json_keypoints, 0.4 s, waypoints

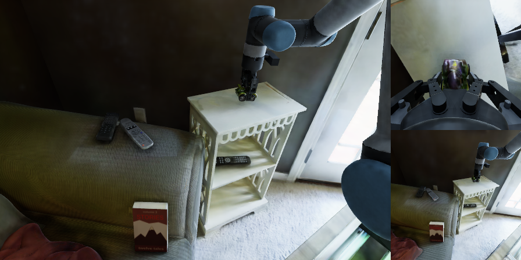R 591 -102 42, -1 0 -100, -87 49 1, 61. Camera 71 501 441, 65 -45 -61, -55 -84 4
{"arm": {"points": [592.1, -101.5, 161.9, 626.9, -121.4, 41.7, 555.7, -81.7, 42.1]}}

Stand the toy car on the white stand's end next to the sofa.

{"arm": {"points": [598.9, -90.1, 185.4, 616.8, -100.4, 65.4, 580.6, -80.3, 65.4]}}
